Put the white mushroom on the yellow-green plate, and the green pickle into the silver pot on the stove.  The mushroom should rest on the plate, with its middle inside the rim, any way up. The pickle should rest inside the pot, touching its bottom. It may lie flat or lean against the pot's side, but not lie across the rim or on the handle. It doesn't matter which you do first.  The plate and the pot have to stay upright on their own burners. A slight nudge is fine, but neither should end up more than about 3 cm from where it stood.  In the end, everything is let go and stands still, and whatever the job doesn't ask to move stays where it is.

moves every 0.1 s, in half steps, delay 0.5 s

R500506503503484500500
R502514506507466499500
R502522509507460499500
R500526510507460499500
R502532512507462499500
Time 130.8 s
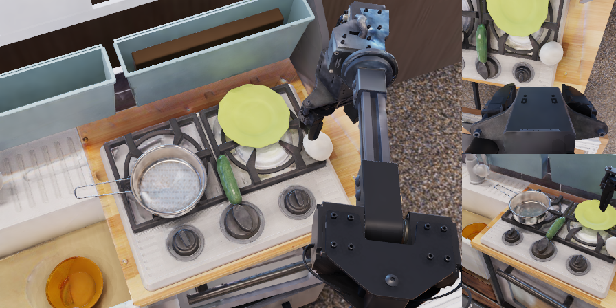C565 R534674342494599484411488456056

R503538513506460498500
R500544513504460499500
R499546511504460499500
R497532505502476499500
R500526503503476497500
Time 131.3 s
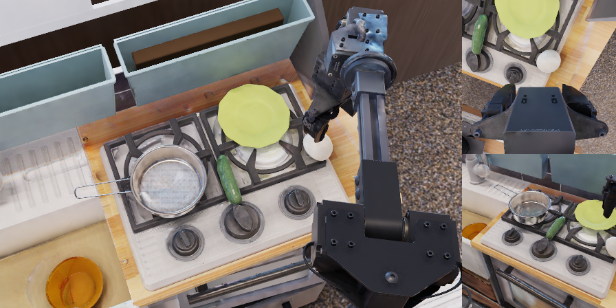C565 R534678345496599490428490431056

R501528504506468498500
R500526503504474499500
R498522501502476499500
R498520501503474497500
R500522500504476499500
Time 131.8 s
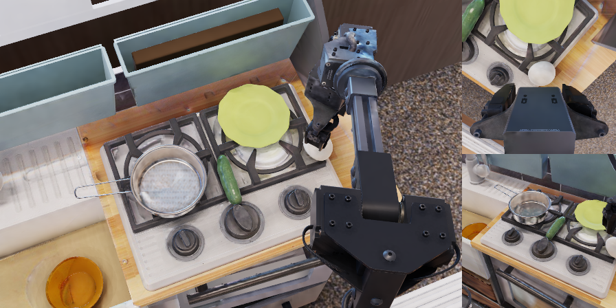C565 R535685347498600494450493414056

R499516498502482499500
R498514501504476499500
R500518500506468498500
R499516498504474499500
R499508498502486499500
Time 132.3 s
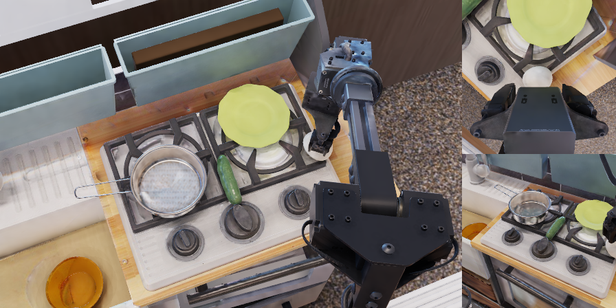C565 R534690348499600497469497405056

R500504500
R500504500
R498504501
R499504498
hold
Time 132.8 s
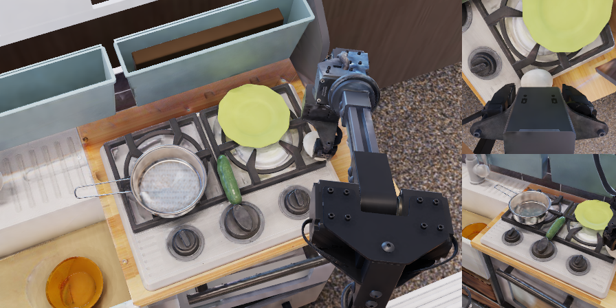C565 R534693348500600499486499401056

R500504500
R498504501
R500504500
R500504500
R500504500
R500504500
R499504498
hold
R497520497
R497538497
R496544495
R496544495
R497534497
R497524497
R497514500500498500477
R497508500500498500477
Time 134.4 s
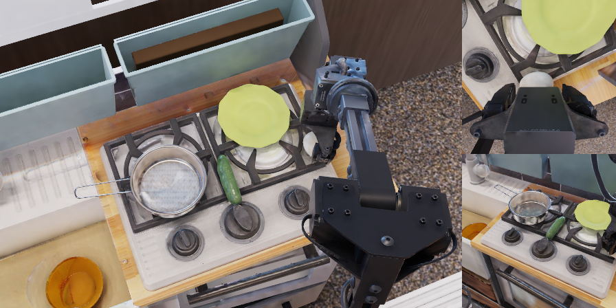C565 R534698348500600500486500401056

R497508497499496498487
R499508498499496498492
R499508498502496499492
R497508500502496499492
R497484500
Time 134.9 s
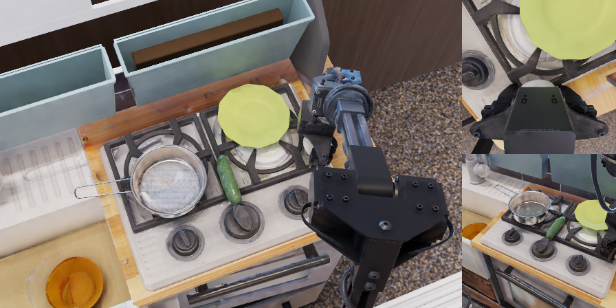C565 R534702348500600500486500401042

R496460498
R494438502
R491426505
R495450509504498499490
R497480505
R498496501
hold
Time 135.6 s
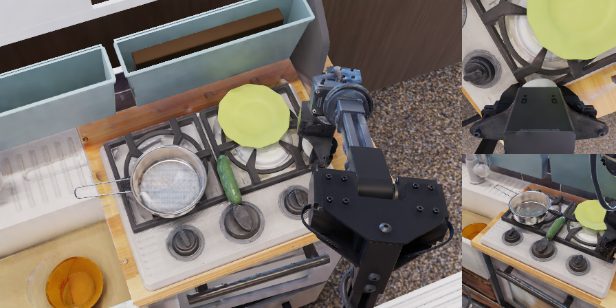C565 R533698346499600495487495401042

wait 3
R482498510506510501490
R466498518508526504490
R445498528509530508490
R434500534509528508490
R454500523507516505490
R455506521505514503490
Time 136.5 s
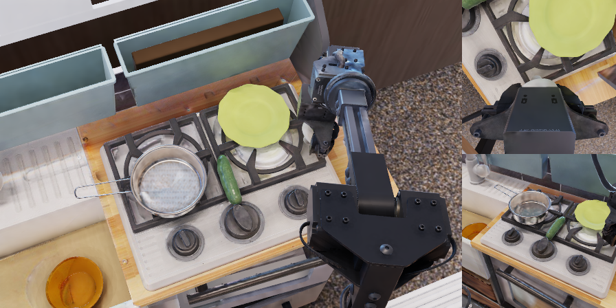C565 R532692347499600497484497401042

R452506524505524506490
R460506518504516505490
R465514514504516505490
R470520514505522506490
R476524512504518505490
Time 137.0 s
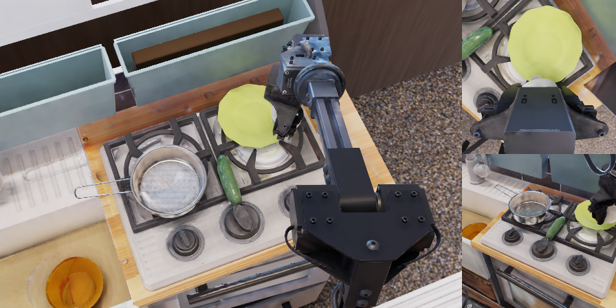C565 R522689353497600505461504408042

R484516506503510503490
R490516503503510503490
R494520502503514503490
R496522501503516503490
R494522499501516504490
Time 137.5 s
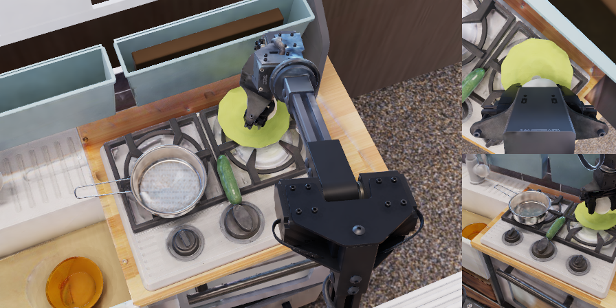C565 R514692357495599510445506417042

R494516499501508504490
R496518498502516506490
R497520500505530506490
R497516497503520503514
R497508497500502500514
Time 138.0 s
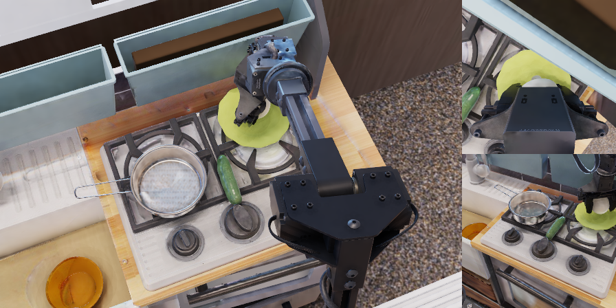C565 R513694359495599515436508424042

R499506498500500500510
R500506500
R499506498
R499506498
R499506498
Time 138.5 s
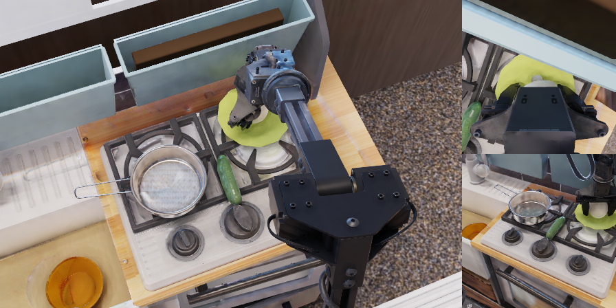C565 R512696358494598518425508434054

R500504500
R500504500
R500506500
R500504500
R499506498
R500504500
R500506500
R500504500
R500504500
R500506497
R499506498
R500504500
R500504500
R500504500
R500492500
R500478500
R500458500
R499446496
R490446475499512506493
R483460449496526508493
R478478433495526509489
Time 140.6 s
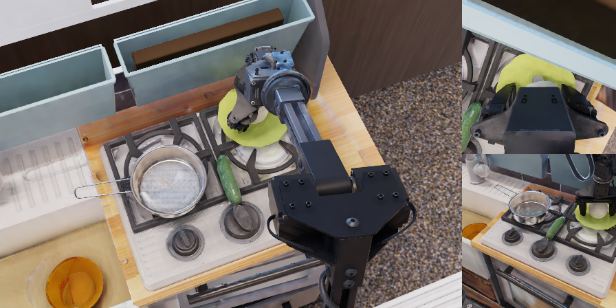C565 R512697358494598517425507434055

R474494428495524509493
R480498451498516507500
R481496458498514507492
R483500452496522508492
R483500454496518508500
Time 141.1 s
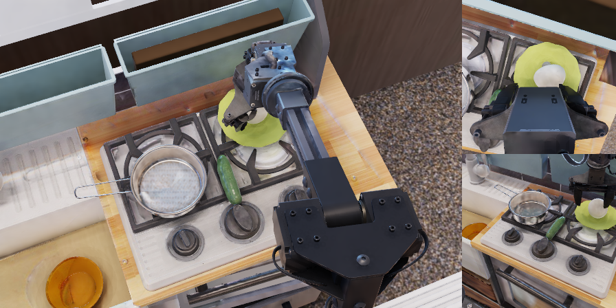C565 R510688349493599515416502445045

R486508467498516507500
R489514481498516507500
R492516484498514507500
R494514487499512506500
R497508490498508504500
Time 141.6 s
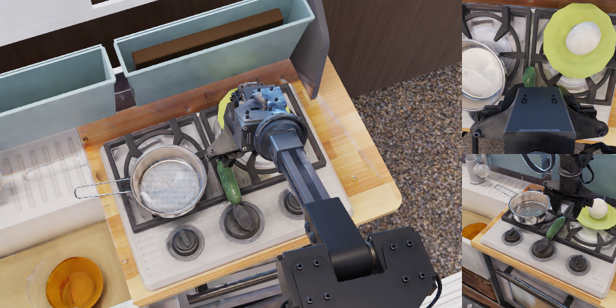C565 R506689336490599511408495461035

R497508497498510504500
R497510500498514504500
R499514498497514505500
R499516498497514505500
R500514500495512504500
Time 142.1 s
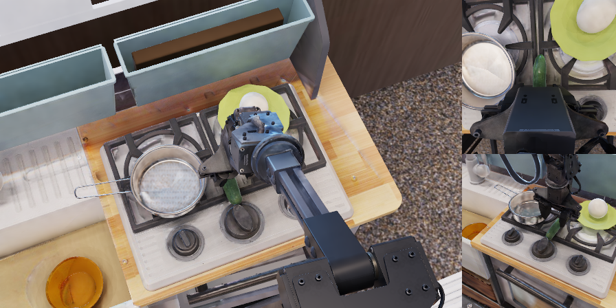C565 R505692332487599511404491472035

R502508499497506503500
R503504500
hold
hold
hold
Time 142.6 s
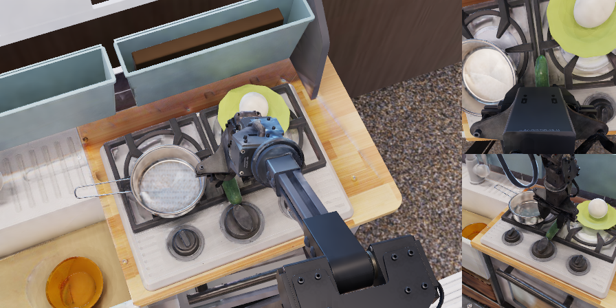C565 R503694332484598512403487482035

hold
hold
R502518499
R502534496
R502538496
R503536497
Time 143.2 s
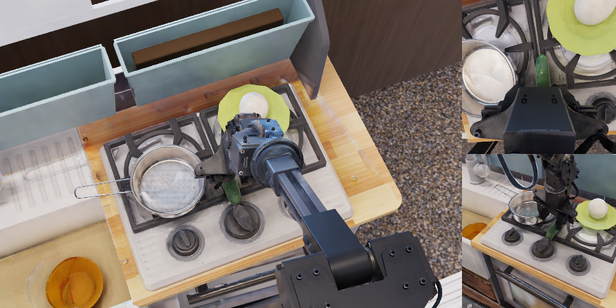C565 R503694332484598512403486482035

R502526499
R502520499
R502514499499500498476
R500510500500498500476
R500510497499498498487
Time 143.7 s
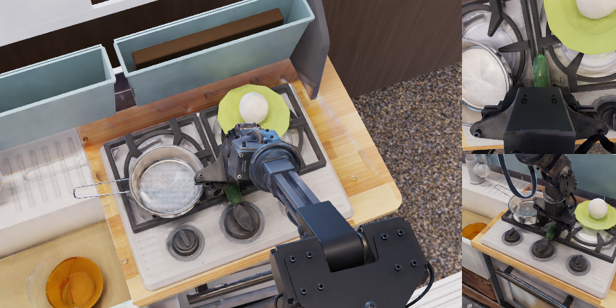C565 R503701332483598512402485484035

R502510496497500500493
R501512494497500500493
R502510496496500498493
R501494494
R501480494
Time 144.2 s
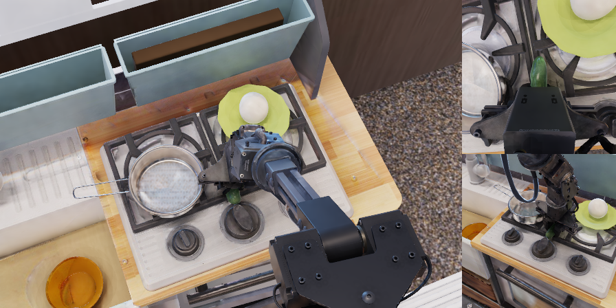C565 R504701333483598514402485485018

R501456494
R497434497
R496432498
R491436505507498499490
R493458504506496501490
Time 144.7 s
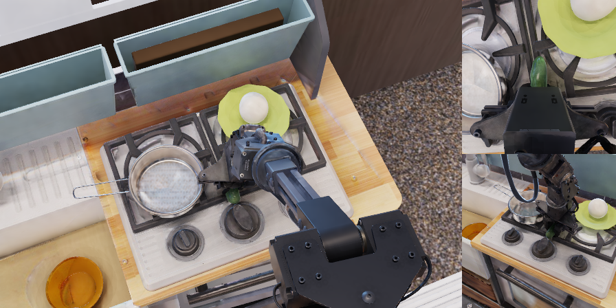C565 R504701332483598513402485486018

R497480503504496499490
R498492501
R498492501
R498492501
R500492503
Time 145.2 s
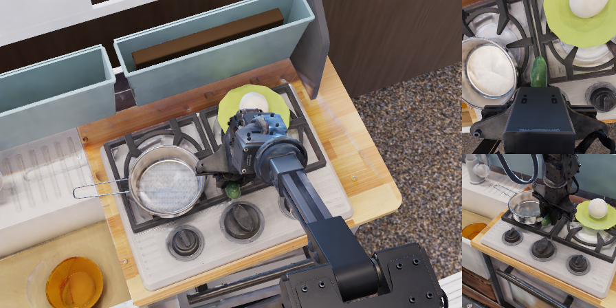C565 R503689331483598509402484487018

R500492503
R500492503
R498494501
R498492501
R498492501
R498494501
R498494501
R475492498503498497490
R451490494504498492490
R430490491504492492490
R422492487502492493490
R434494487502492493490
R454518491502492493490
R469532494502494493490
R479536497502494493490
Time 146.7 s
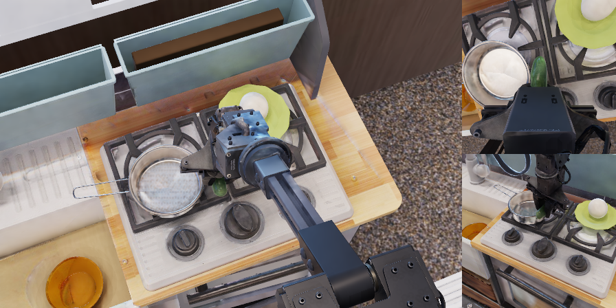C565 R496687330486598512401488488018

R487520497501496494490
R496518498
R498518501502496496490
R498520501503498495490
R499518498
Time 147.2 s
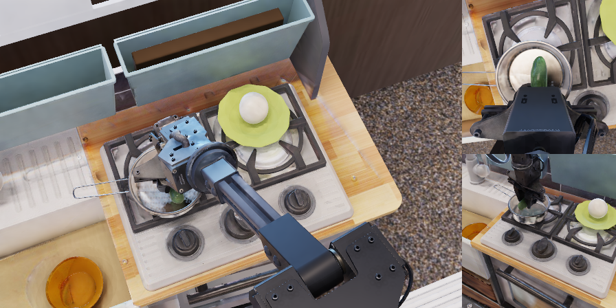C565 R485691328491599512401492486018

R499514498
R500514500501496494490
R499516498501496492490
R497514500502498493490
R497506500502498496514
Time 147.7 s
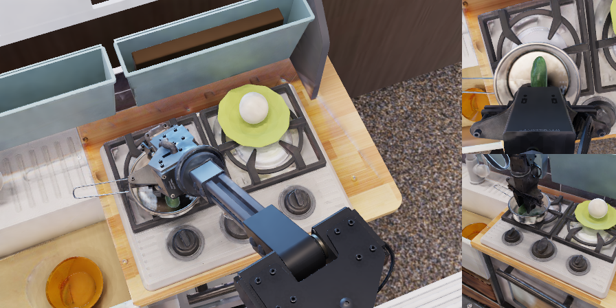C565 R485696329493599513401495486018

R497504500502496499513
R499504498500496497509
hold
hold
hold
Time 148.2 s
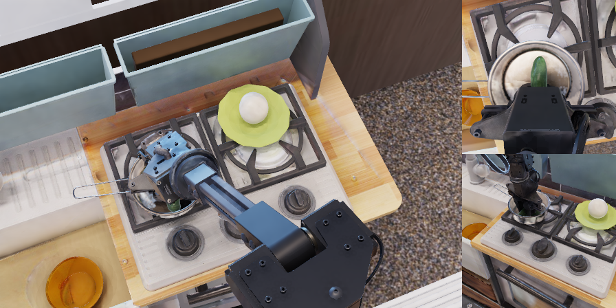C565 R485698329496599514401498486021

hold
hold
hold
hold
hold
R501478502
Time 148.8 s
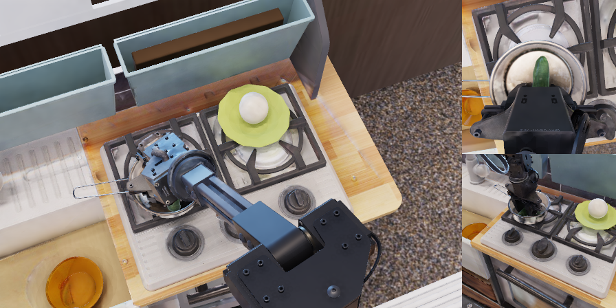C565 R484698329497599514401499485030

R498454501
R507422489
R513398481
R518402469506500508500
R524422457506500508500
R515454472504500505500
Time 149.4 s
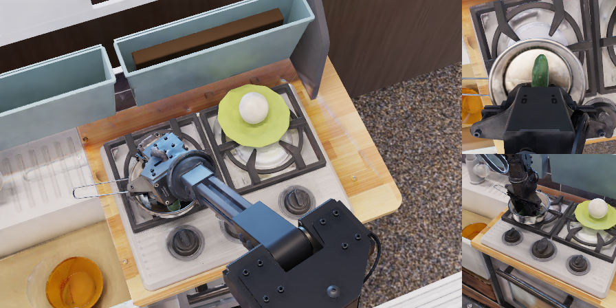C565 R486698327500599510401502485030

R503478487
R499492496
R497494497
R497492497
R497492497
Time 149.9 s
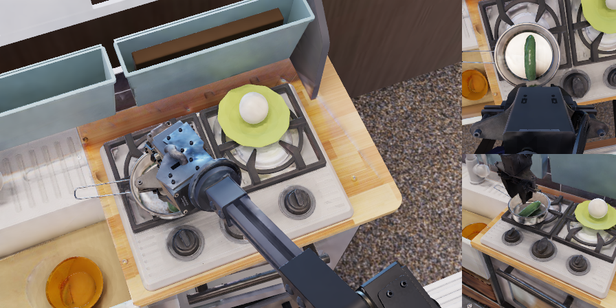C565 R490679321499599514401501486030

R499492498
R497494497
R497496497
R499494498
R499494498
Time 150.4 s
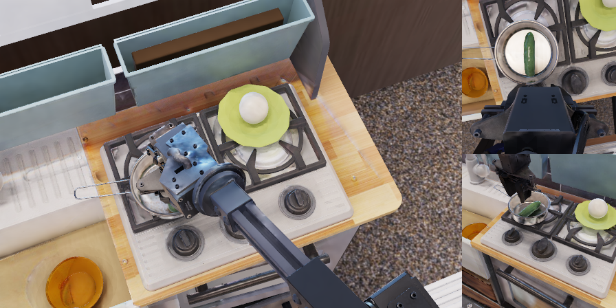C565 R490679321499599513401501485030

R499494498
R499494498
R499494498
R499494498
R497494497
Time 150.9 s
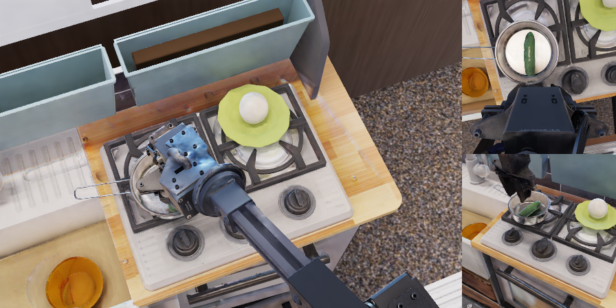C565 R490679321499599513401501485030

R499494498
R499496498
R497496497
R499494498
R497496497
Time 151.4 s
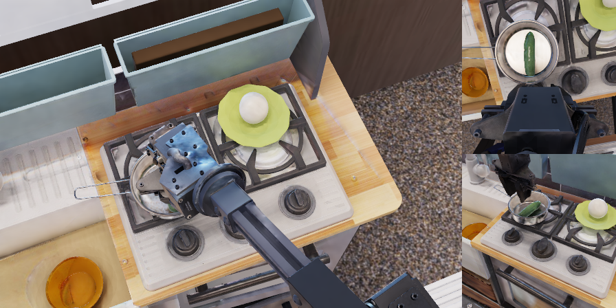C565 R490679321499599513401501485030

R499496498
R499494498
done
